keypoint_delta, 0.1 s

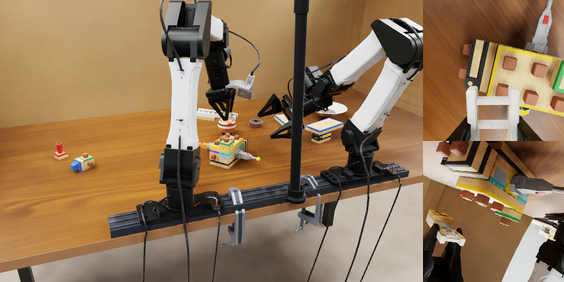R 165 401 1036, -90 42 -13, 29 34 -90, 95. L 44 382 1070, 22 98 -1, -32 6 -95, 31. Camera 517, 0 40 92, 100 1 0

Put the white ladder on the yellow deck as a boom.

R500500500498499504501501496 L506507495512497521497501460
